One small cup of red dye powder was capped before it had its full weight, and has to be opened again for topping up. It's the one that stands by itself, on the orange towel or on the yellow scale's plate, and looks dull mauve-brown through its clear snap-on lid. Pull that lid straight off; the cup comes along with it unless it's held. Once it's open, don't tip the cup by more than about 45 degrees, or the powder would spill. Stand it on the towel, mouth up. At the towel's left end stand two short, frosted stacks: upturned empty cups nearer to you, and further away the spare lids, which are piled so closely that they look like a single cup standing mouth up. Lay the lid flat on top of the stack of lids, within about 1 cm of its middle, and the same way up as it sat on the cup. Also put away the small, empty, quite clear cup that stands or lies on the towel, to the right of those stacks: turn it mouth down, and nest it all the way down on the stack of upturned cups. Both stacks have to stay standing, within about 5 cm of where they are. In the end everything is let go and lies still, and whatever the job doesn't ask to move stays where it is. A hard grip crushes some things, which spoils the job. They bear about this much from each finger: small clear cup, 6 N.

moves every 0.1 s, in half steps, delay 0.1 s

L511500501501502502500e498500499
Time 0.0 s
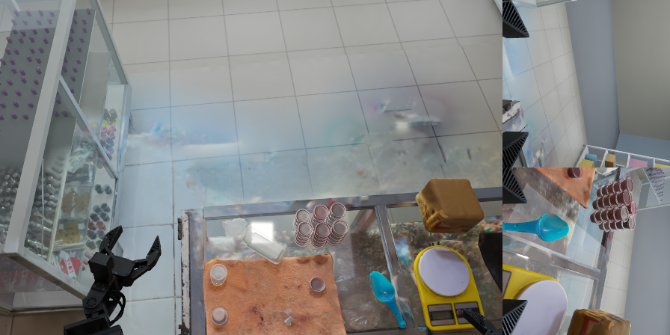C562 R621780297470560574592498538103e586759186 L428781354526528593596498474104e441773214

L538502501499508504500e490496493
L579508500499516511500e478492488
L620514490498524515500e467488480
L655524474496532516500e459484474
L680534452496536514500e452478472
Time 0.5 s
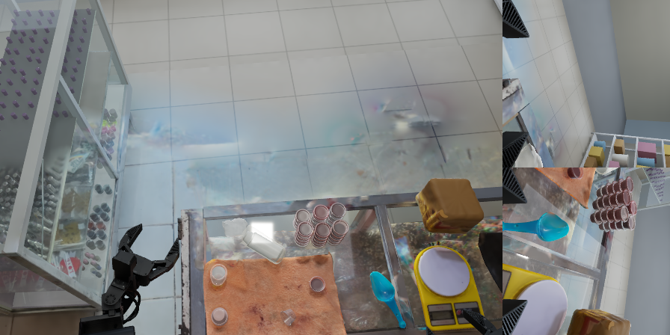C562 R621780297470560574592498538103e586759186 L446783353534531589593506463104e436772212

L697542424493540512500e447474470
L704550393490542509500e447470468
L698548365492542507500e447466468
L684546344490540501500e449464467
L661540332487538498500e452464470
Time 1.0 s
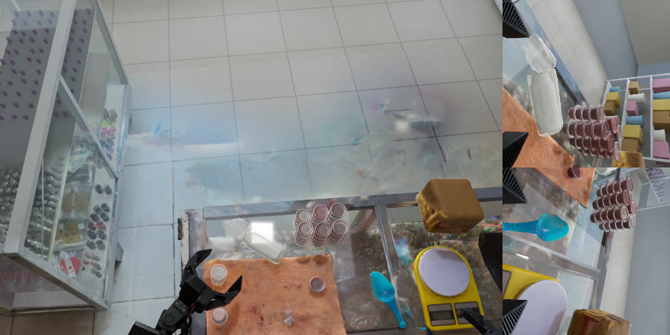C562 R621780297470560574592498538103e586759186 L493793330558538572575510434104e424765204

L632530337485532498500e458466477
L603518353486526496500e463470482
L572508383490518495500e473476485
L541506426493512498500e483484490
L518502468496506499500e493494496
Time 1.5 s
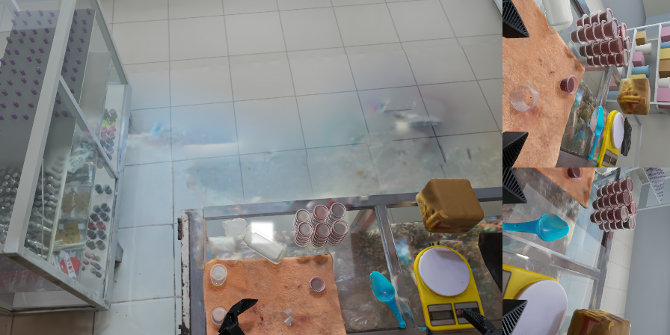C562 R621780297470560574592498538103e586759186 L520798297573542554559501419104e416758199

L504500493
hold
hold
hold
R500500500500500500460 L506510500500502500460
R500500500500500500460 L512518505500504500460
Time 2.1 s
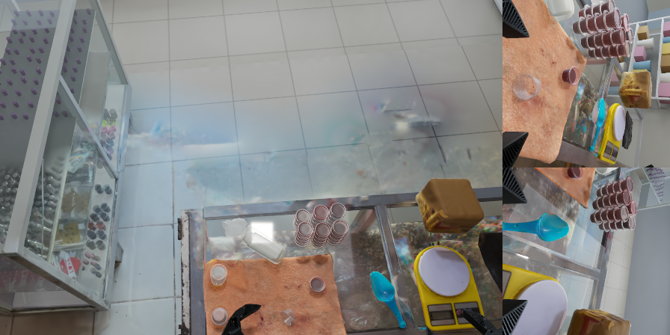C562 R621780297470560574592498538101e586758186 L521798295574543552558500418102e415758199

R500500500500500500460 L512522507500506500460
R500500500500500500465e517478480 L511518509502504499472
R500500500500500500481e522472475 L509518508500504500487
R500504494498498499490 L508516506500504500494
L507510508
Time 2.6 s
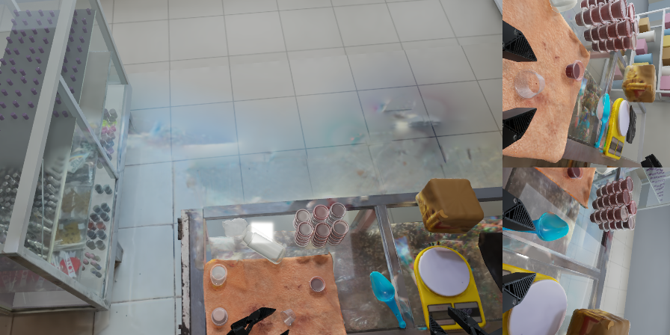C562 R621780297470560574592498538050e588756184 L523803296576543549554500416056e416760202

L508510506
Re519474480 L507510504
Re522470477 L507510504
R501504496 L507510504500502500500
L507508504
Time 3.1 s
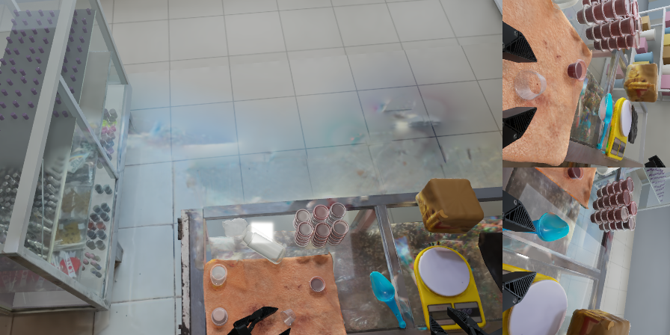C562 R621780297470560574592498539049e590753181 L525806297576543548553500415055e418762204

L506508505
Re518474482 L506506505
Re521470479 L505506503
R501504496 L505506503
L505506503
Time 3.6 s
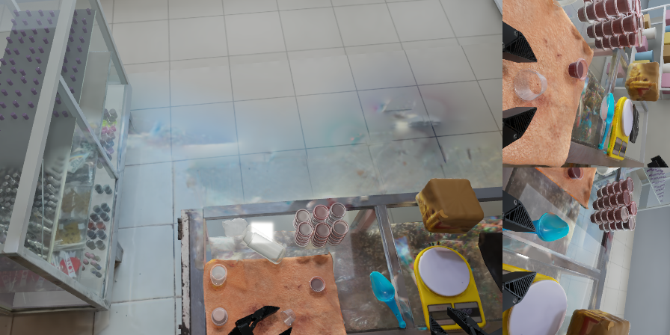C562 R621780297470560574592498539049e592750179 L526808297577543548553500415055e419763205

L506506505
Re514476485 L506506505
Re518472484 L505506503
R501504496 L505506503
L505506503
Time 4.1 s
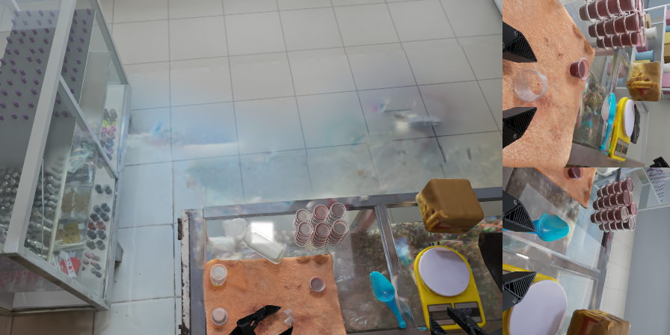C562 R621780297470560574592498539049e594747178 L527809298577543548553500415055e420764206

L505506503
Re512482490 L504504501
Re510484493
hold
hold
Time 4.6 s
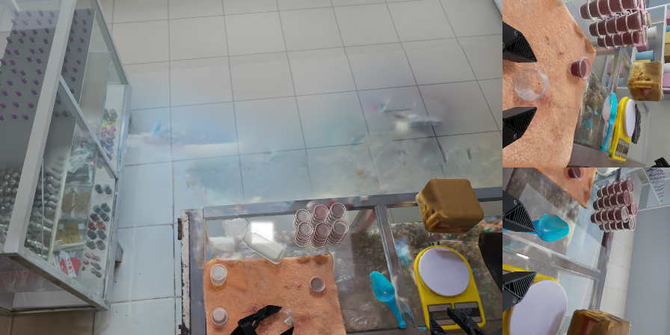C562 R621780297470560574592498539049e595745177 L528810298577543548553500415055e420764206

hold
L501500502500502500495
L500500500500502500495
L498500501500500500495
L498500501500500500495
L498500501500500500495
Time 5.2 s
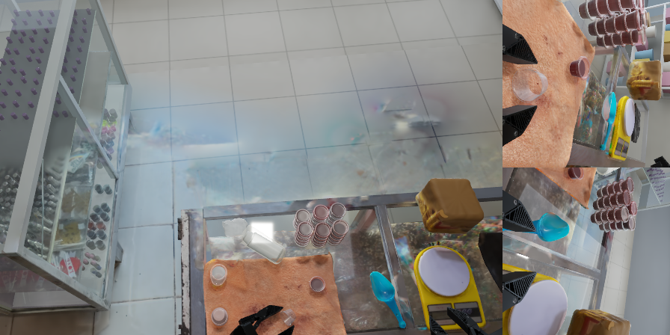C562 R621780297470560574592498539049e595745176 L528810298577543547552500415050e421764206

L500500500500500500495
L500500500500500500495
L500500500500500500495
L500500500500500500495
hold
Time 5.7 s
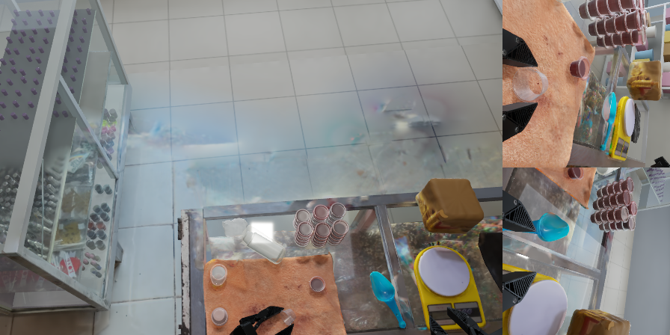C562 R621780297470560574592498539049e596745176 L528810298577543547552500415044e420764206

hold
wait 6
L497464503
L495430506
L483426528510502493500
L471448542518504489500
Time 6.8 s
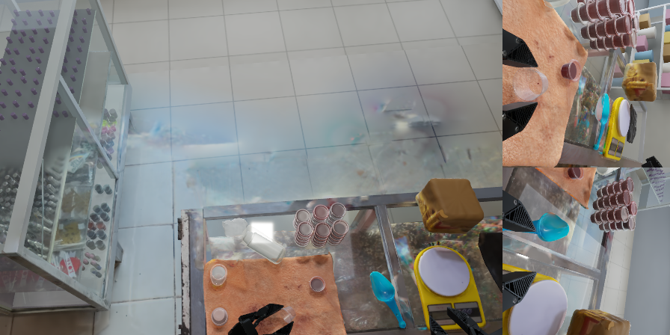C562 R621780297470560574592498539049e596745176 L527802300578541548552500415043e419764207

L456474550518502491500
L457476552518502489500
L456476555519502488500
L456474555520500490500
L458478550516500491500
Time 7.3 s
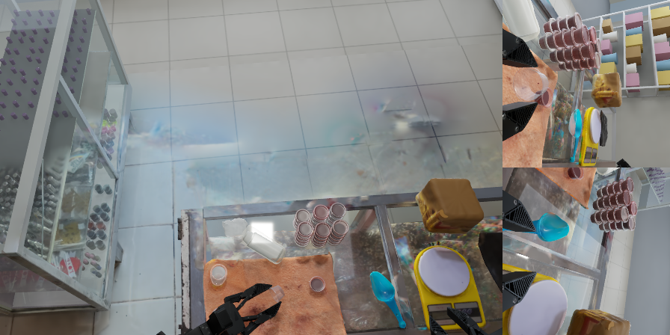C562 R621780297470560574592498539049e596745176 L518792312583524551550509414043e415762210

L467480543512502492500
L473484537511502495500
L483490522508500498500
L486492517505500496500
L488490516505500496500
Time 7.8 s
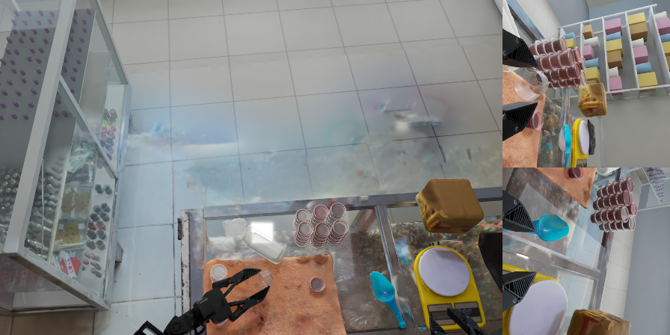C562 R621780297470560574592498539049e596745176 L511788320584514552550514415043e414763214

L487492520505500496500
L492490515505500496500
L491492513505500496500
L493492512
L491494513503500497500
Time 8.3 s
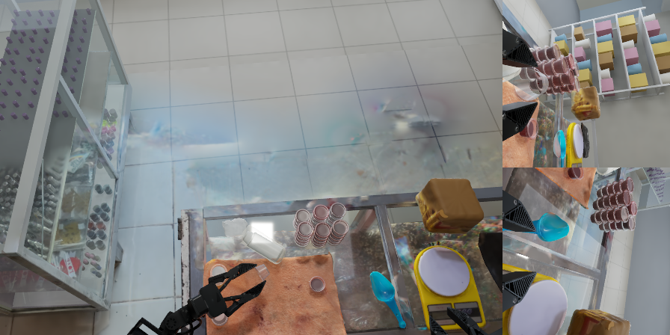C562 R621780297470560574592498539049e596745176 L509786323585509552550516415043e414764216

L491492513505500496500
L496498507
L499498504
hold
hold
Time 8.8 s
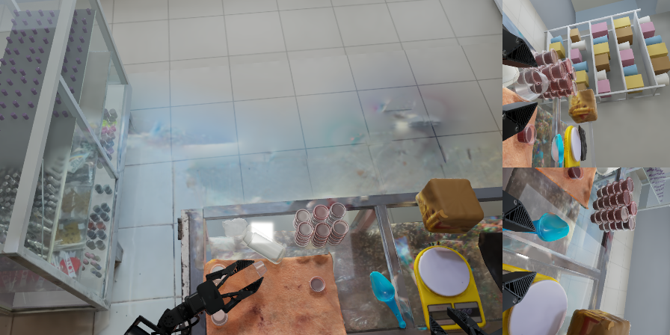C562 R621780297470560574592498539049e596745177 L507785325585507552551517415043e415764217

R495502506501502504500e501504504
R481504520503502512500e503510510
R461510538505500524500e506522521
R439514555508500535500e508532535
R421516571509500545500e508538543
R402516579506498555500e511542553
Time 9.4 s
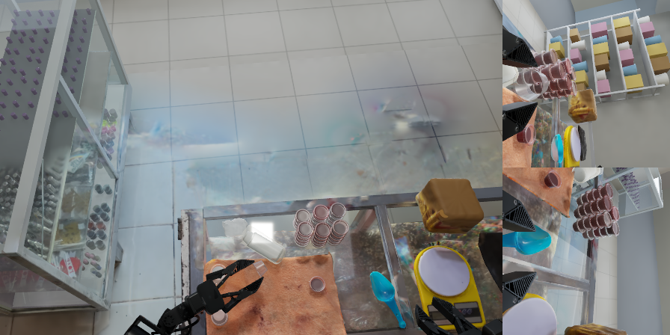C562 R611782305460549577591515538049e597749182 L507785325585506552551517415043e415764217

R385512586503496560500e513546565
R369510586500494563500e511546572
R353506582494488564500e512544578
R344502573487484562500e514540585
R341498563481480558500e513534588
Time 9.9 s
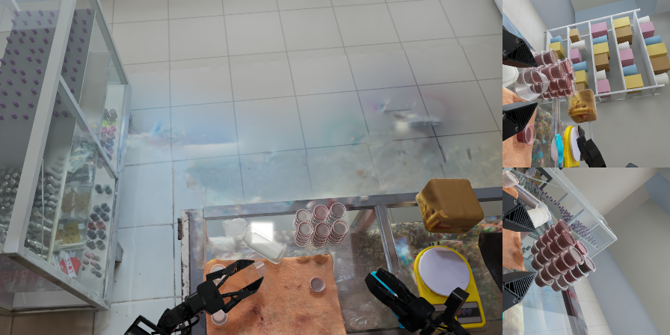C562 R580785325436521574568562540049e600759198 L507785325585506552551517415043e415764217

R339496547478476552500e511530588
R344492531474472547500e511522588
R352492514472470539500e510516585
R366494504472470531500e508510579
R381494493472472527500e507506573
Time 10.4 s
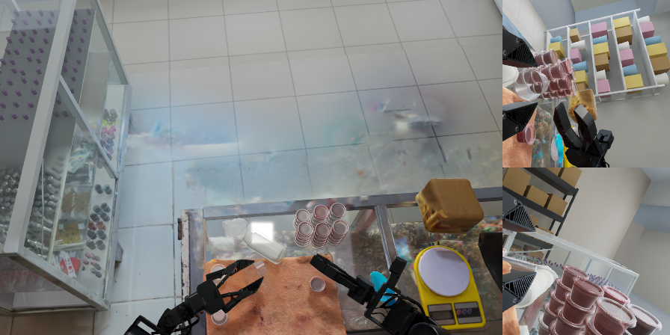C562 R541784333417504555525592531049e603765218 L507785325585506552551517415043e415764217

R400494485475474520500e508502564
R420498482479476514500e506498555
R439498482484480509500e505498546
R459500487487484506500e504498534
R477498492493490504500e502498522
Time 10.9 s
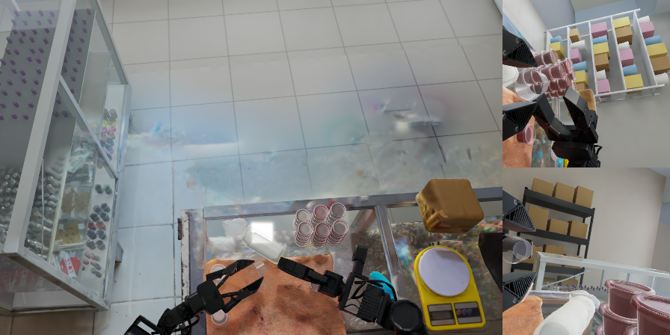C562 R520783329407500537506599515049e604766231 L507785325585506552551517415043e415764217

R491498498e500498508
hold
hold
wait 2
R490500501
R483500499
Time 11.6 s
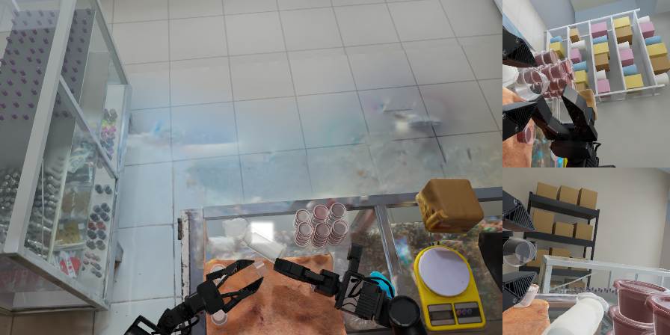C562 R518783329406500535505599513049e604766234 L507785325585506552551517415043e415764217

R479500500
R481498499
R483498499
R485498500
R487500500
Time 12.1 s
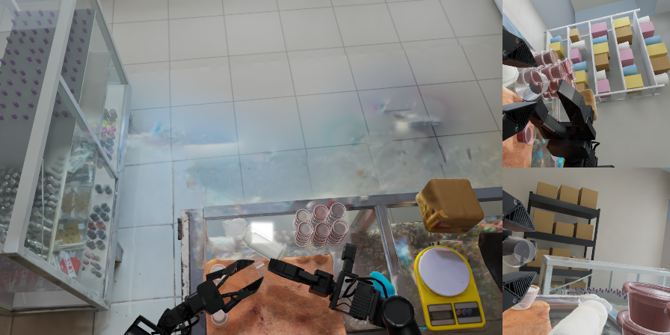C562 R514783329406500534504599512049e602767234 L507785325585506552551517415043e415764217

R487498500
R487498500
R489498499
R489500499
R490500501
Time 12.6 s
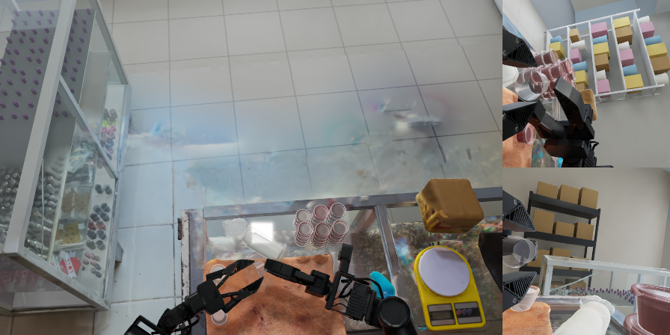C562 R512783328406500534504599512049e601767234 L507785325585506552551517415043e415764217

R489498499
R490498501
R490498501
R489500499
R490498501
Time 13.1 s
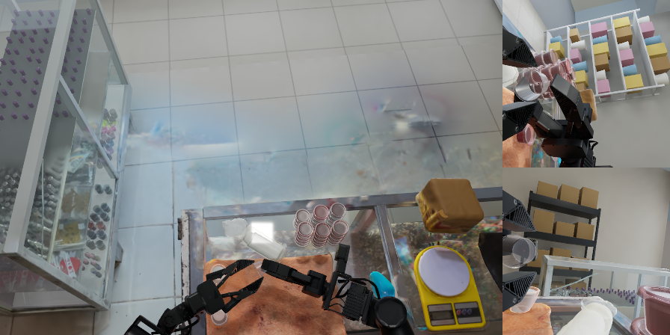C562 R510783328406500534504599512049e600768234 L507785325585506552551517415043e415764217

R489498499
R489498499
R492498500
R494498500
R496498501
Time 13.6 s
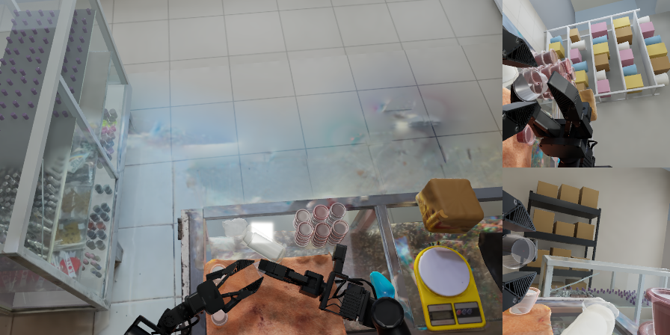C562 R508783328406500534504599512049e599768234 L507785325585506552551517415043e415764217

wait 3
R500500500500500500495
R500500500500500500495
R500500500500500500495
R500500500500500500495
R500500500500500500495
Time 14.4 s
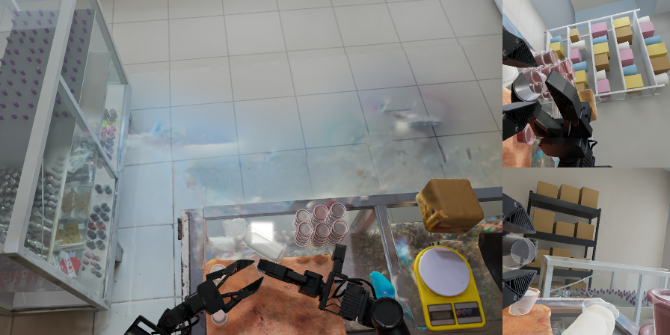C562 R508783328406500534504599512044e598769234 L507785325585506552551517415043e415764217

R500500500500500500495
R500500500500500500495
R500500500500500500495
R500500500500500500495
R500500500500500500495
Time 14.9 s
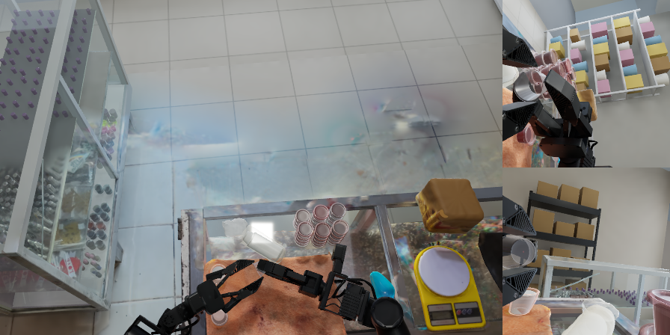C562 R508783328406500534504599512040e598769234 L507785325585507552551517415043e415764217

R500500500500500500509
hold
hold
hold
L500500500500500500526
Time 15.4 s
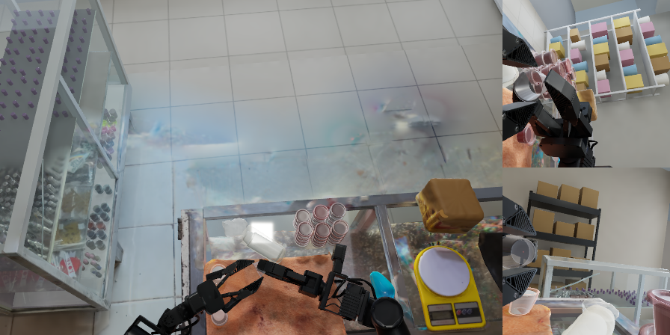C562 R508783328406500534504599512040e598769234 L507785325585507552551517415043e415764217

L500500500500500500526
L500500500500500500520
L500500500500500500508
hold
hold
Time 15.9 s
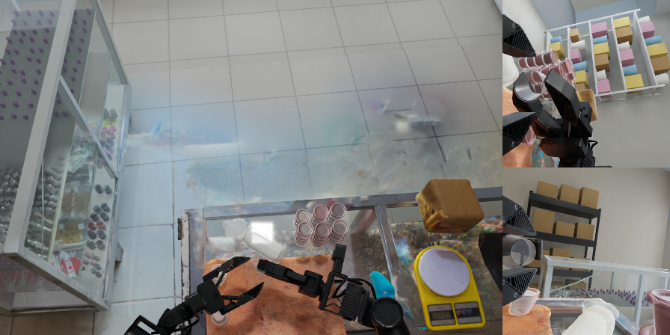C562 R508783328406500534504599512040e598769234 L507785325585507552551517415068e414764216

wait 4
L470476482
L437450464
L452470470
L483500484
L499506496
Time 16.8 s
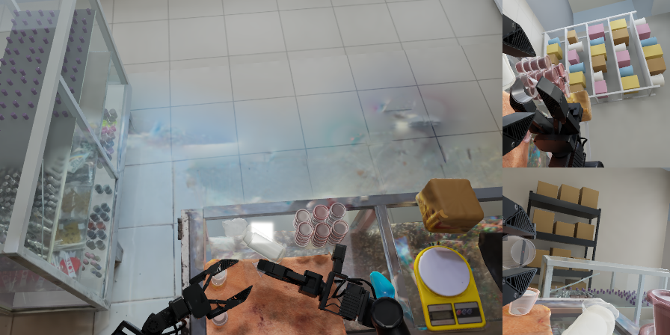C562 R508783328406500534504599512040e598769234 L500778321585506552551517416068e408758212

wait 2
L498504499
hold
L492504500e497496497
L470508503494496502500e492490488
L438516503490490503500e488480472
L410520499487486504500e482468459
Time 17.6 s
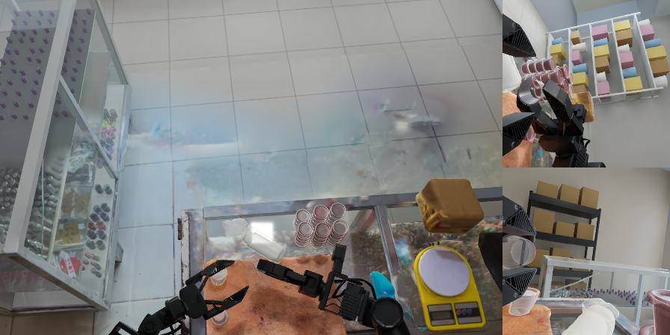C562 R508783328406500534504599512040e598769234 L496779321584508554552515416068e407756210

L390524493482484503500e480458452
L374524489481482506500e476448447
L365520481481482508500e474440445
L366512475481484508500e472432448
L371504471482486509500e473428452
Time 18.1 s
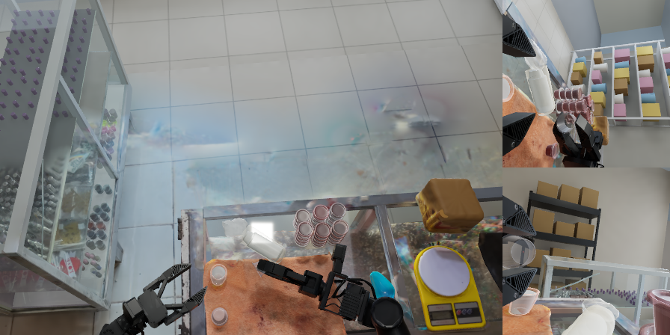C562 R508783328406500534504599512040e598769234 L466782320575519563564506423068e402745199

L383496470484488509500e476426459
L400488471486490508500e478428467
L417486472486494508500e480434475
L437482477490496507500e484442482
L456486484493498506500e488456489
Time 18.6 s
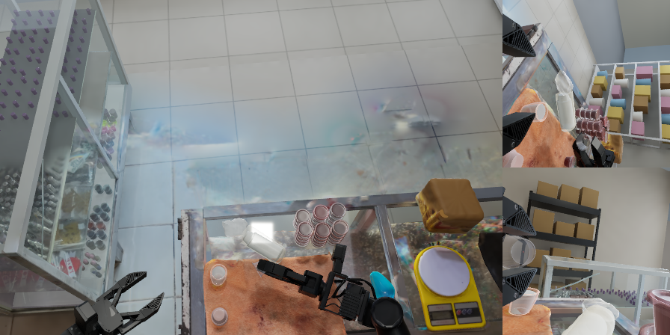C562 R508783328406500534504599512040e598769234 L440779314568531567570501429068e396730191

L476494488495500504500e492472494
L490498495e497488497
hold
hold
hold
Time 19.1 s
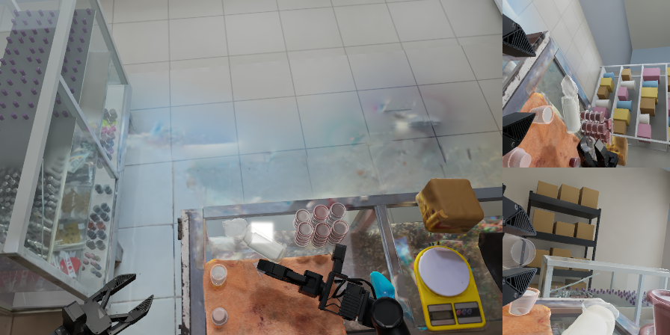C562 R508783328406500534504599512040e598768234 L436777312567534566570500429068e395724190

hold
R493500498501498498500e501500502
R472502489507492490500e503498512
R445502476515484479500e505496526
R427504465521476471500e507492540
R416506456529472464500e510488549
R414510448536470458500e512484557
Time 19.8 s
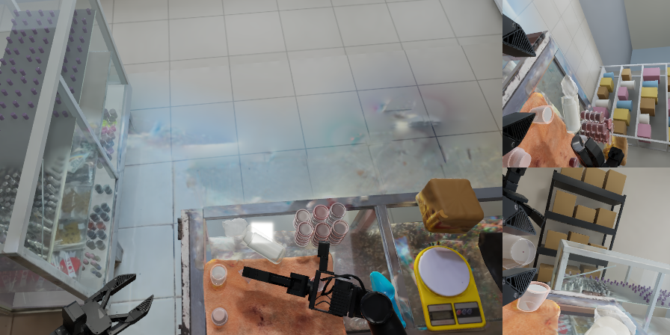C562 R496786323404514524519595525040e599767240 L436777312567534566570500429068e395724190

R418514441543468456500e514478563
R431516441549468454500e517474566
R446518443552470456500e517468566
R460514447555472459500e518466563
R473512452556474463500e519462559
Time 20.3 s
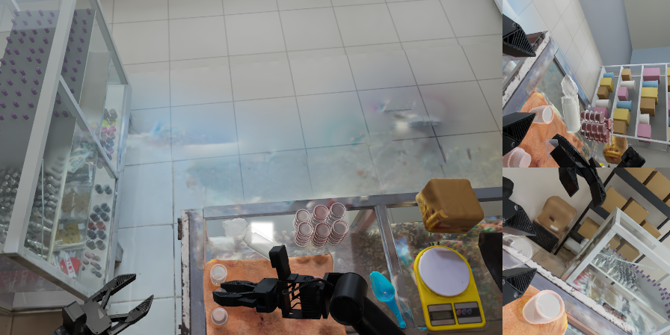C562 R480791310412545513542563566039e603761254 L436777312567534566570500429068e395724190

R483506457555476467500e520460555
R493502460550480473500e518460549
R498494465546482478500e518462541
R504492470539484484500e518466532
R505490476532488489500e516470525
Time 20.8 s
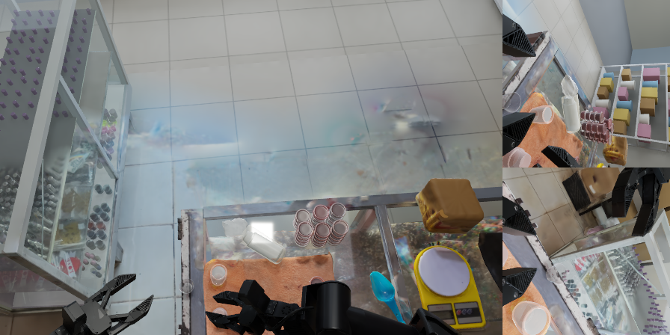C562 R477792302422559523539515591039e607753266 L436777312567534566570500429068e395724190

R507494481522492491500e511478518
R502494487513494496500e507486510
R503498495e505494503
hold
hold
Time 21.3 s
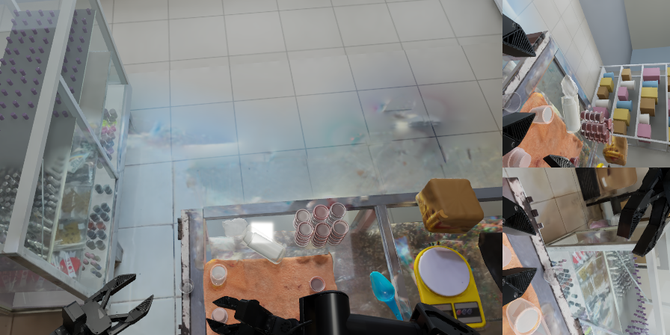C562 R478791299424559528534500594039e609749269 L436777312567534566570500429068e394724190

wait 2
L508508506496500501500e492496509
L528526517488502508500e472484533
L553550524480508516500e451470566
L572566519474512524500e440462595
L574576505474514531500e445460604
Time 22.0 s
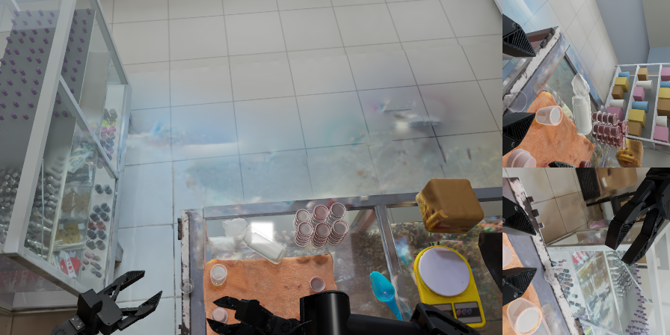C562 R478791299424559528534500594039e610748269 L441785316564546562570498429068e389721198

L566566491479516529500e459466595
L544544487487514520500e476478567
L522518491494508508500e490490530
L508504498
hold
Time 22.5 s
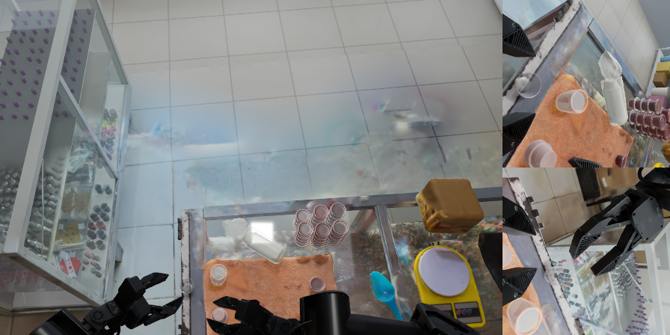C562 R478791299424559528534500594039e610749269 L452796315559564549564500423068e381715215

hold
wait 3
L509522510500500500486
L520540517500500500486
L523542516501502502489
L513524509
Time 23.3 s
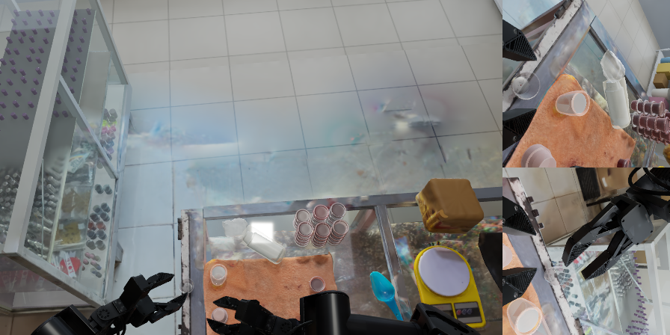C562 R478791299424559528534500594039e610749269 L454801318559564550565500424057e380714221

L510520505
L509520508
L510522505
L507518504
L507516504
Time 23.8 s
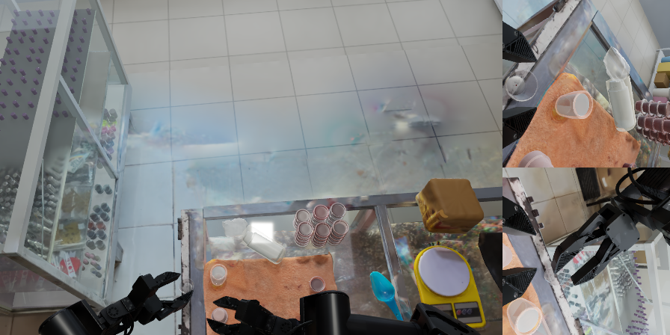C562 R478791299424559528534500594039e610749269 L457806320559564550564501423055e379711233

L505516503
L504518501
L504518501
L506514498
L503508497
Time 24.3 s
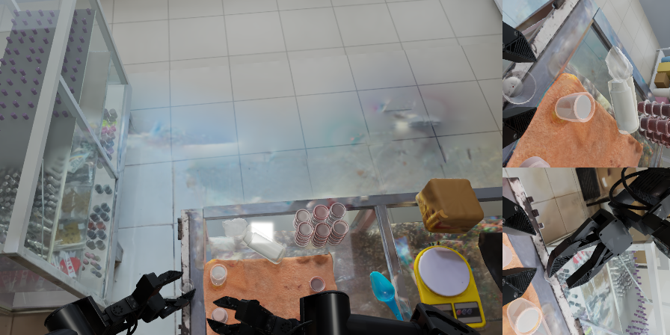C562 R478791299424559528534500594039e610749269 L458809321559564550564501423055e379708242

L501504498
hold
hold
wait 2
L500500500499500498495
L500500500500500500495
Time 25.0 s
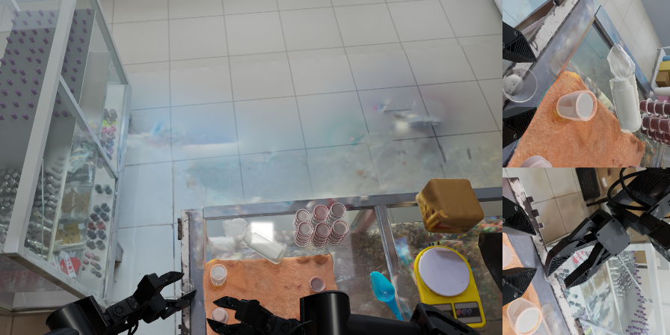C562 R478791299424559528534500594039e610749269 L458810321559564549564501423055e380708244

L499500498498500501495
L502498499500500500495
L501498502500500500495
L500500500500500500495
L500500500500500500495
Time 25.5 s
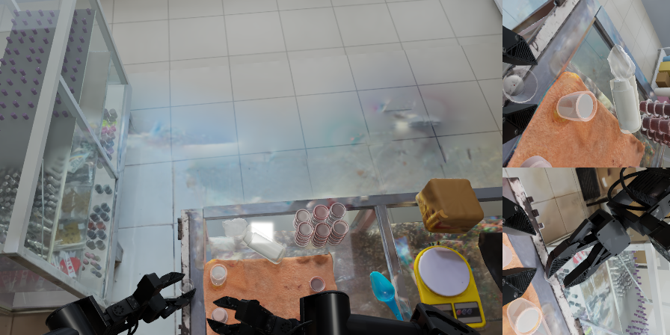C562 R478791299424559528534500594039e610749269 L458810321559564549564500423048e380708244

L500500500500500500495
L500500500500500500495
hold
hold
hold
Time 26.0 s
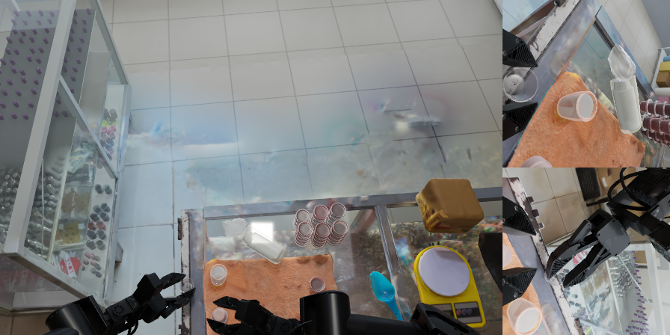C562 R478791299424559528534500594039e610748269 L458810321559564549564500423043e380708243

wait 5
R502498501499502502514 L500488500
R505498503497504505509 L500476500
R506498505497504505506 L502464506
R506498505497504505500 L503462510501498498500
R508498506497504505500 L502462508
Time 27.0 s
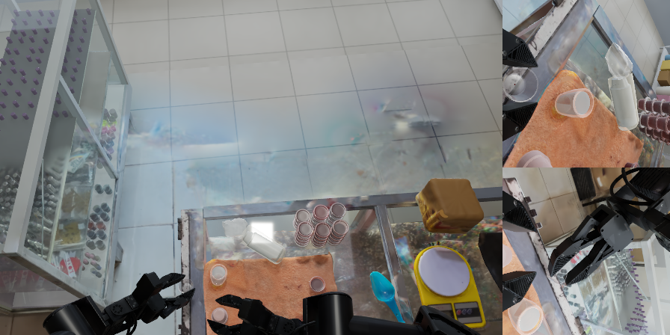C562 R479790299423557529536502593048e611748267 L458806320559565548564500423043e379710237

R508498506497504505500 L500462506
R506498505 L500470506
R510496505496506507500 L506472507494494487500
R514492511493508512500 L513474502486490479500
R515498508494508508500 L508480506489490482500
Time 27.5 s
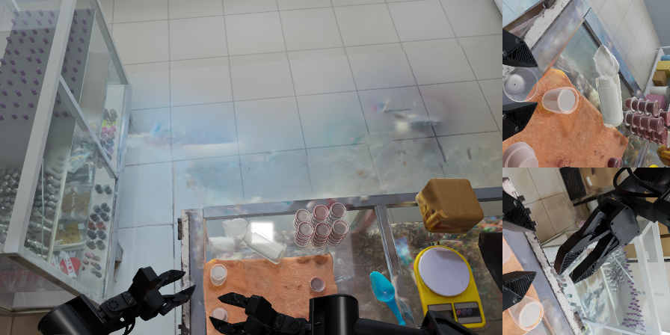C562 R480789300420552530539507592048e614748264 L460799320562563547565492425043e379713229

R516498512495510510500 L508480506488490481500
R518494513491510513500 L512476505483488476500
R517502510494508508500 L507484504489492484500
R515500510494508508500 L507484504489492484500
R516496512493510512500 L511480503483488476500
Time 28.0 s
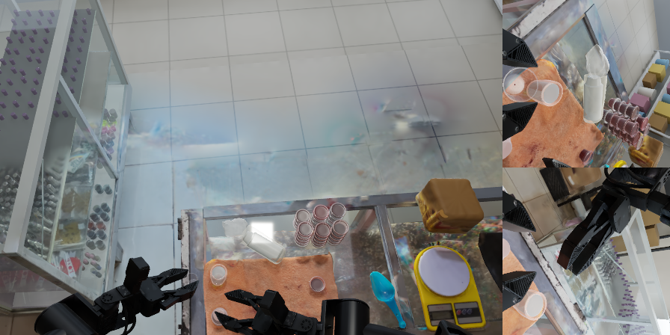C562 R484787303418546533545516588048e619747258 L463794321568557545568472433043e379713229

R515500510494508508500 L507486504487492485500
R517502508494508508500 L507486504487492485500
R518494511494510514500 L514478504483488478500
R515502510494508508500 L509486504489492484500
R515502510492508509500 L511488501489492482500
